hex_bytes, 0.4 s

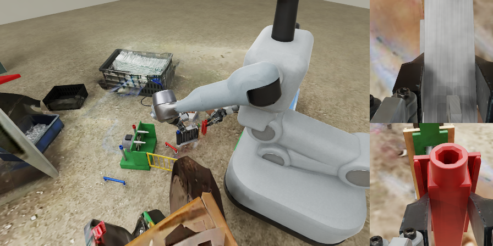R 145 989 962, -82 49 -31, -35 0 94, 26. L 13 983 897, 52 83 21, 38 0 -92, 29. Camera 1090, 0 71 70, 100 0 0

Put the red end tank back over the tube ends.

7AC78E82782B7DF7FEFFF800800800800800800FFF
